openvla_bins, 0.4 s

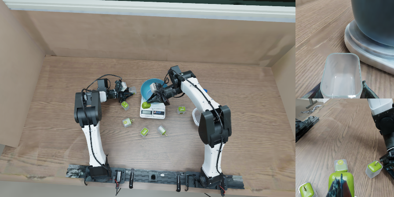R 7 14 801, -87 43 23, -30 -84 45, 3. L -110 -44 1029, 89 -15 43, 36 80 -48, 34. Camera 928, 0 -46 -89

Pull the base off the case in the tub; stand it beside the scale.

128 128 128 128 127 128 0 128 131 137 128 128 126 0
